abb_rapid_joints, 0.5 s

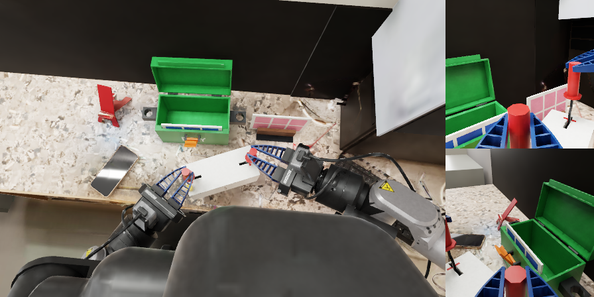R joints -7 -68 41 -124 28 -15 -23, 298 -43 246, 38 90 -22, 92 -39 1, 18. L joints 45 18 -12 -117 -36 -42 52, 239 113 230, 82 -56 9, -57 -82 1, 19. Camera 125 17 914, 26 2 -97, 8 -100 0
T_ROB_R: MoveAbsJ [-7.2,-68.3,41.1,-123.5,28.2,-15.4,-22.7], vmax, fine, tool0;
T_ROB_R: g_MoveTo 17.7;
T_ROB_L: MoveAbsJ [45.2,18.2,-11.8,-117.2,-36.3,-42.4,51.9], vmax, fine, tool0;
T_ROB_L: g_MoveTo 18.7;

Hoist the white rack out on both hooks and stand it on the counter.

T_ROB_R: MoveAbsJ [-5.5,-66.3,40.4,-120.5,28.3,-17.9,-24.3], vmax, fine, tool0;
T_ROB_R: g_MoveTo 0.0;
T_ROB_L: MoveAbsJ [43.6,17.9,-13.5,-113.6,-34.5,-43.2,55.4], vmax, fine, tool0;
T_ROB_L: g_MoveTo 0.0;
